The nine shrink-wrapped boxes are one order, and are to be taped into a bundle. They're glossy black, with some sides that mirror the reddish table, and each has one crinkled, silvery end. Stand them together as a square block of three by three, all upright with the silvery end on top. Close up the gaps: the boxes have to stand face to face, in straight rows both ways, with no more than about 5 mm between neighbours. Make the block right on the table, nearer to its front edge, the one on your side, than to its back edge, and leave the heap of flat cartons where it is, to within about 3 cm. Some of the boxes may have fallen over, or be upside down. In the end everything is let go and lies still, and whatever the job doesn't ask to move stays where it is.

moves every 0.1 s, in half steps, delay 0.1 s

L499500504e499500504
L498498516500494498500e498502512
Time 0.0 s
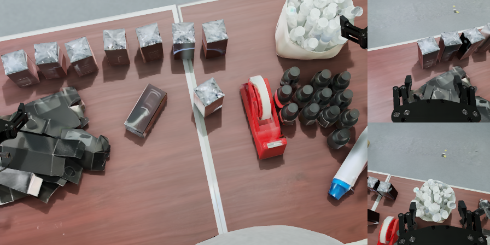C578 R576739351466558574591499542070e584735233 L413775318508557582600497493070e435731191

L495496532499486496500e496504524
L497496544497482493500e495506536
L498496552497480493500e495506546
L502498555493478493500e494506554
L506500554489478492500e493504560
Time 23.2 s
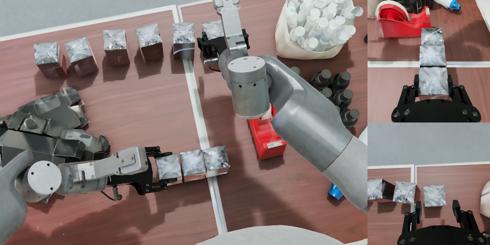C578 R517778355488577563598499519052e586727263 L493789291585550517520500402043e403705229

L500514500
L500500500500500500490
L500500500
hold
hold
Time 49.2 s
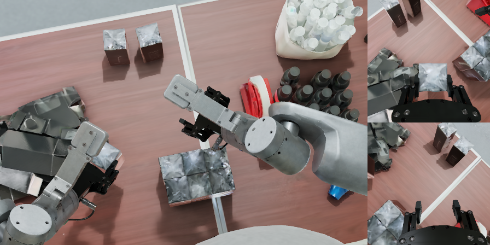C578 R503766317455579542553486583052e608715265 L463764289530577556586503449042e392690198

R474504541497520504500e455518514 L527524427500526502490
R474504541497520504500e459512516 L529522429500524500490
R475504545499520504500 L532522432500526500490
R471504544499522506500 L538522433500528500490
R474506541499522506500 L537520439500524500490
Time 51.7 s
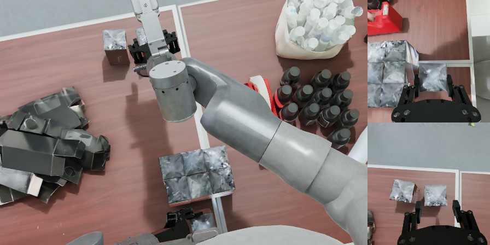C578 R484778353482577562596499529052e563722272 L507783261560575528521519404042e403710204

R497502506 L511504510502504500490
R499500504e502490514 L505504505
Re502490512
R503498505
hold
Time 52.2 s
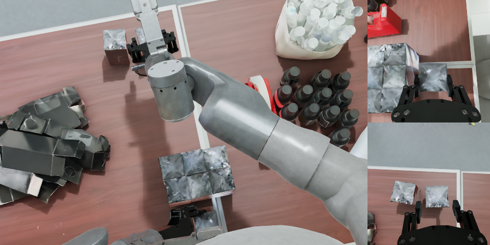C578 R483779354482577562596500528052e563721273 L509784263560575527519520404042e404711206

hold
hold
hold
R499524506 L496510512
R500546512 L495522521
R498550512 L495520519
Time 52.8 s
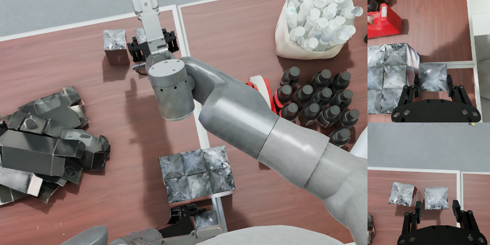C578 R483782355482577562596500528052e563721274 L509785264560575527518520404042e404712207

R497540510 L496512514
R495526507 L499506508
R495518503 L499504506
R496506501500500500460 L500500502500498500514
R496500499500500500460 L500500502498498500512
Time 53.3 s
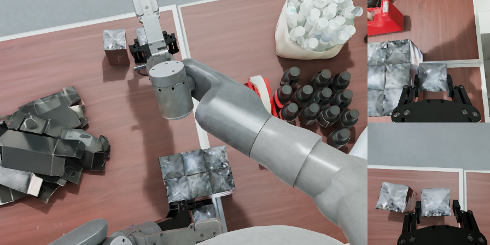C578 R483790357483577562596499528048e559720274 L508788266560575527519520404042e405713208

R496498499500500500460 L500498500498500500511
R496498499500500500460
R498498500500500500460
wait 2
R498486500 L498490500
R498474500 L498478500
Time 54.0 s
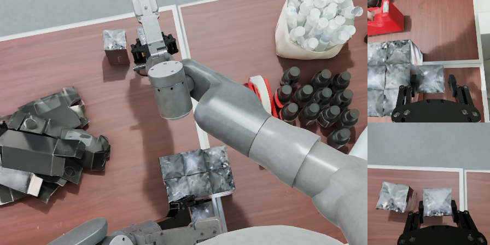C578 R483790357483577562596499528042e559719274 L508787266560575527519519404053e405713208

R499458504e518492515 L500462502
R503450505e522490517 L500452502
R517434492500486498490 L494446513500488498516
R530428474496474497490 L486444524498476498516
R545440466496474497490 L481454530496474497512
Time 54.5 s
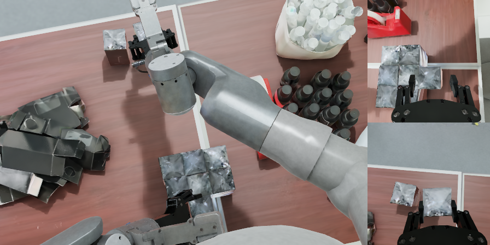C578 R483777354479578559594499534042e566718277 L507777268559575530525519405063e403710207

R545456458498476498490 L479464533494476497500
R546466452496476497490 L476472537496476499500
R531480470498486498490 L486482524498486500500
R533482471498488500490e546502487 L488486525498486498500
R537480453496482499490 L481486536496482497500
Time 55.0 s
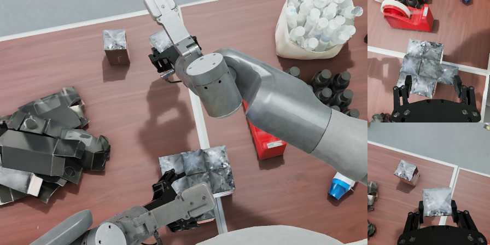C578 R492767345470580552586499551042e584717276 L502769276553576538543515411069e403711206

R548478447496478499490 L477484543496478499500
R533486467498486498490 L486490528498486500500
R535488467500488498490 L486492528498488498500
R539484453498482500490 L478494539496482497500
R551484445498478500490e582458494 L472494550496478499500
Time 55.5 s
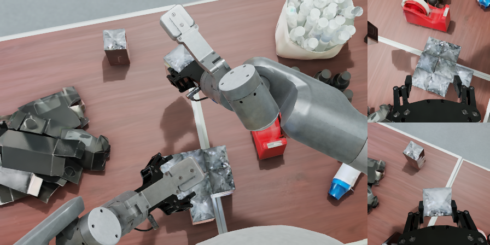C578 R500762334463581545577499564042e597715273 L497766284548576543555512418069e405713206

R536488465498486498490e556462502 L485496532498486500500
R535488467500486498490 L485498532498486498500
R539482455500480500490 L478500541496482497500
R552484447498478498490 L472500550496478499500
R537492467498486498490 L483500532496486499500
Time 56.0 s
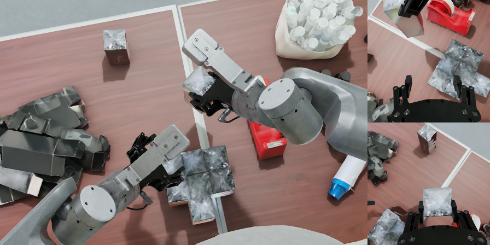C578 R509758322455582537565501576042e613706271 L491765294541577548568510427069e408717207

R535492467500486498490 L485498534496486497500
R539486453500480500490e557442482 L479502545496480497500
R549486445500478500490e567430474 L475500557496476499500
R537490469502486498490 L487500534498486500500e509506522
R536494465502486500490 L486498538498486498500e506502525
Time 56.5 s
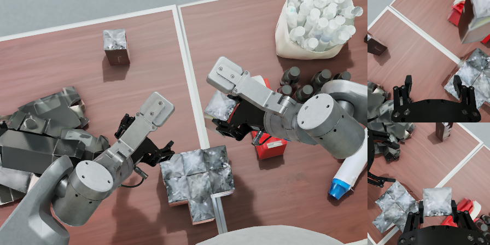C578 R519755311450582528551501586042e626694266 L486766304534579552578507438069e414722210

R540492451502480502490 L473506546496480499500
R551496441500476500490 L473504559496476499500
R534498463500486500490 L488502537498486498500
R532502462502486500490 L488500539498484498500e516506527
R536506449502478502490 L480504550494478499500e523508536
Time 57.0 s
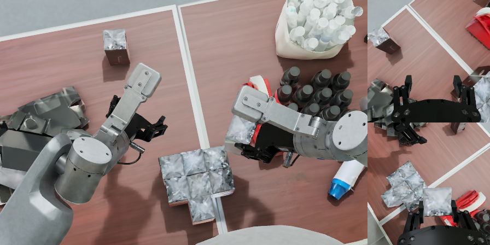C578 R527754301445581521537501593042e635683259 L480766314526580554587505451069e419725216

R546512434500476500490 L477504561496476499500
R532510460500488498490 L488500539498486498500
R527516457502486500490 L488504537496486497500
R526524447504480503490 L480506550496480499500
R535532430502478500490 L481506560496476497500e529502547
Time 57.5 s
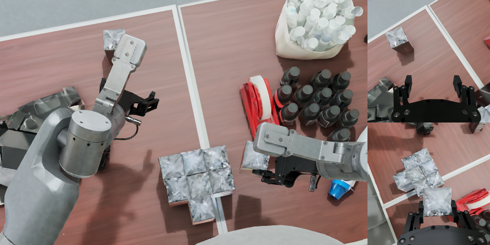C578 R534756289440579514520498598042e640674251 L475768326517582555594503466069e426727223

R523522453500486500490 L490504537496486497500e507492535
R517530456502486500490 L486504540496486499500
R511540451506482503490 L482510550496480499500
R516552436504480503490 L483510558496476499500
R512536457502486500490 L492506537496484497500e505486537
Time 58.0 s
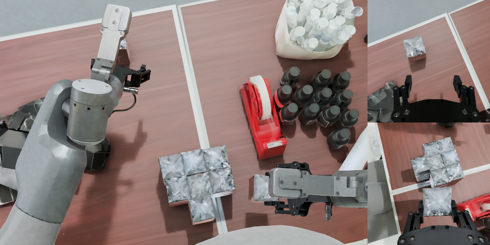C578 R538763277437577507503493600042e642670247 L470770337508584554599502483069e433728232

R501540466502488500490 L493510535496486497500e494480540
R487552468508482503490 L473518545497480504500
R480560459508482503490 L483518548496478501500
R486540470504488501490 L495512534496486497500e509484536
R480528483504492501490 L496510526498490498500e496480530
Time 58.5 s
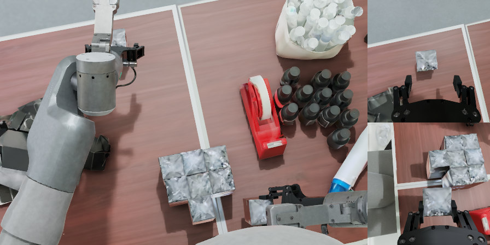C578 R536775269436576503490487599042e640676249 L467773347500585552600500499069e437725241

R477528494506492501490 L485514520497490504500
R475526494504492503490 L491516517498492502500
R481522495502494500490 L502512514498494500500
R484518496502496500490e492528497 L499510510498494500500
R488514496502496500490e495524495 L501506508e492486515
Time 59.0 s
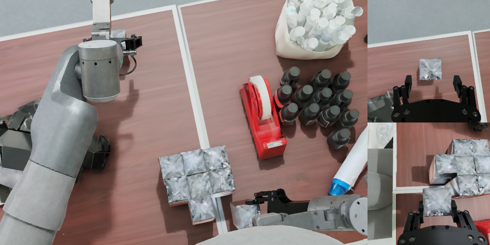C578 R531780268435576503484483597042e638684252 L465776351496586551600501506069e438722246

R491512495 L499506508500496500500e486484514
R492512497502498500490 L489504508
R492510499 L493506507500496500500
R492510497502496500490 L495506505
R492510497 L499506506498496500500
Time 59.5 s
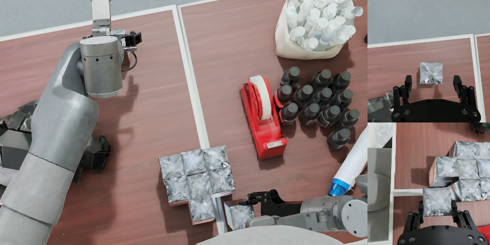C578 R528783268434575503482481596043e636688252 L465777353495586550600500509069e437720248

R494508497 L501504504
R498502498 L504500503e493492507
Le491492505
L494500501
L496502501
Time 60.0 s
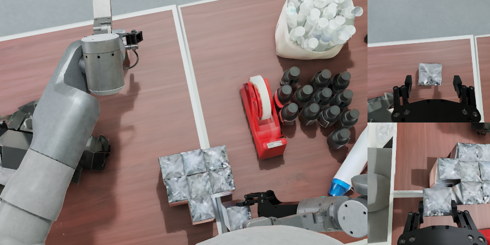C578 R527784267434575502481480596043e636689252 L465778354495587550599500511069e437719249

hold
hold
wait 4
R482514509 L497528504
R463526519 L497556508500502500500
R463522519 L495558505
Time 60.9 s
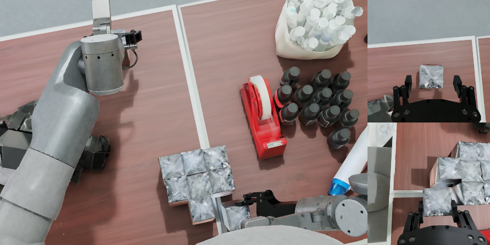C578 R526786268435576502481481596043e635691253 L464782355495586550599500511069e437719250

R476512513 L499544508
R489506508 L503526507
R493504507 L503518505
R497502506500500500514 L504508503500502500460
R497500506500500500511 L502502500500502500460
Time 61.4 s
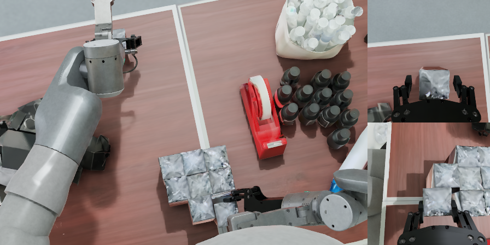C578 R522788270434576502481481596043e631696255 L464790356495587550600500510064e439718251

R497498506502500500509 L502498500500502500460
L500498500500500500460
L500498500500500500460
L500498500500500500460
hold
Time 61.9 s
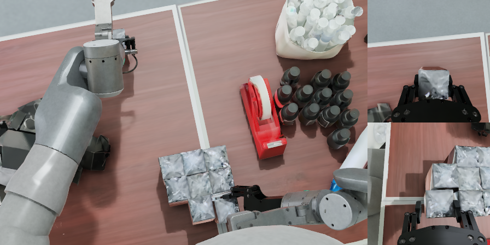C578 R522788270434576502480480596053e632696255 L464790356495587550600500509042e438718251

R500490500 L500486500
R500478500 L500474500
R502462502 L500460502
R502452502 L500452502
R505456505498502502517 L504442486502512502490
R509462509496506501517 L507438469501524504490
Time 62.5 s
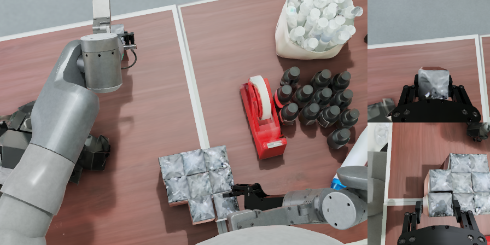C578 R521781270434575502481481596055e633693254 L465782355496587549600501508042e436718251

R509478509498504500511 L502462474501518504490
R509480509498504500500 L501474464501516504490
R512478512498506502500 L511472443499522504490e446490472
R516476517498506502500 L510470435499524504490e436480470
R515476518498506502500 L504474434501524506490
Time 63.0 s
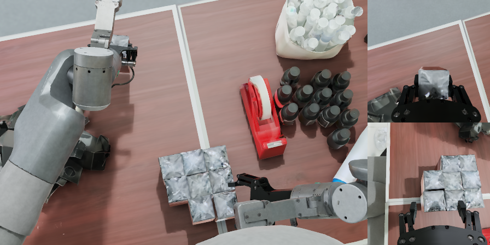C578 R523774273434575503486483598068e636688253 L467772345503587550599503489042e426717244

R517478521498506502500 L508480432501524506490
R517478521498506502500 L513488427499526504490
R512486514 L507494453500516502490e453466487
R512488516498502500500 L503496454500516502490e451458489
R515484518496504501500 L500490443501522506490
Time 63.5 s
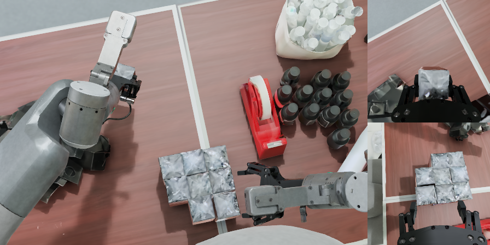C578 R527770277433574504490485598068e638683252 L470768329510587549595506470042e413712237

R520482527498506502500 L506490430501524506490
R524484528498508502500 L509496425499526504490
R524486528498508502500 L510502423500526502490e452452471
R522488526496506499500 L503502426499524504490e454448473
R522488526496506499500 L500500431501526504490
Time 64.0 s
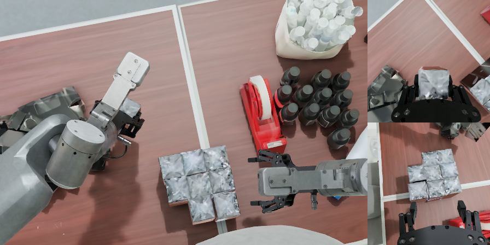C578 R531766282432573505496488599068e640678251 L473767312518587546586508450042e403703230

R522486528498506502500 L504502430502526502490
R522488528498506502500 L503506428499524504490
R522490526498506500500 L505508428499524504490
R522490526498506500500 L509510428502524502490
R522488526498506502500 L507512426500524502490
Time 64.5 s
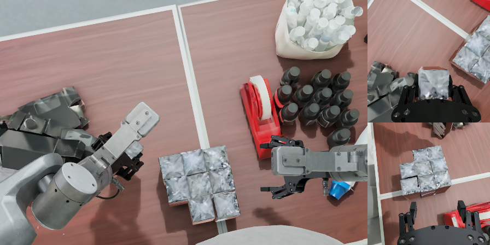C578 R536763288432573507501491600068e641674249 L474768295526587542572512432042e395695222

R522488526498506502500 L509516425500526502490
R522490526498506500500 L511518427502526500490
R520490525496506501500 L513518427500524500490
R520488525496508501500 L515522425500524502490
R522486528498508500500 L523524429502526500490
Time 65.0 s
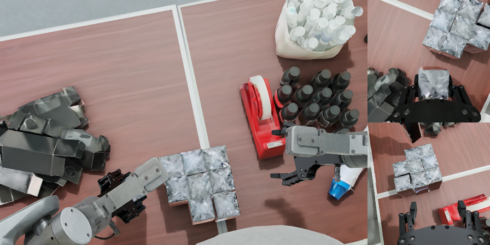C578 R540760294431572508506495600068e641672248 L477772277534587537555514418042e391689214

R522486526498506500500 L525526429500524500490
R524486526498506502500 L530530436500524500490
R524486526498506502500 L539532445502526500490
R523488524498506500500 L539532453502524500490
R512492514 L525520471500514498490
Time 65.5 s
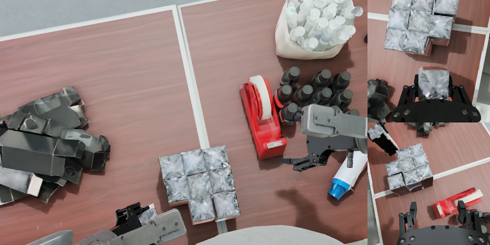C578 R545756300430571510511498599068e642669247 L484778263541586531535517408042e392690213

R511492510498502500500 L524518487500510498490
R511492510498502502500 L526518500502510500490
R512492512 L531518499500512500490
R511494510500504500500 L524516500502510500490
R509494507 L518512503502508500490
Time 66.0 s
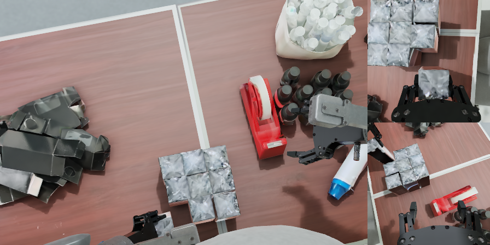C578 R547755302430571510513499599068e642668246 L491782260544585528525518405042e394694217

R507496507 L516510502500506500490
R505496505 L514508502502504500490
R505496505 L512508502502504500490
R507496505498502500500 L510508500500504500490
R507498505 L510508500500506500490
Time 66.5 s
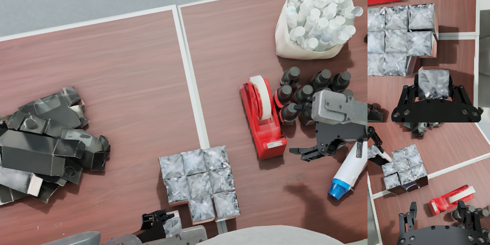C578 R548754303430571511514499599068e642667246 L494784261545585527521519404042e396697220

R507498505 L510506501
R504498503 L506504501
hold
hold
hold
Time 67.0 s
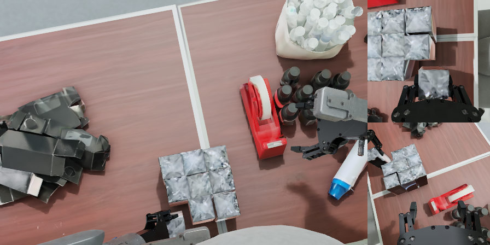C578 R549753304430571511515499599068e642667246 L496785260546585526519519404042e397698222

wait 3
L510510514
L520522527
L521516523
L515508510
L509506505
L509506507
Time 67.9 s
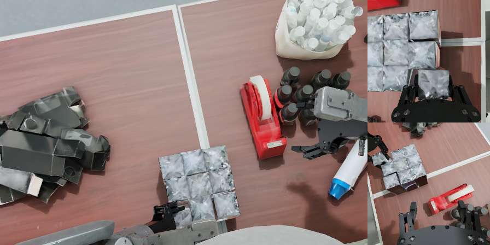C578 R549753304430571511515499599068e642667246 L499789264546585526519519404042e400701226

L507502505
L506500503
L504500503500500498514
L502500502500500498512
L500500502500500500511
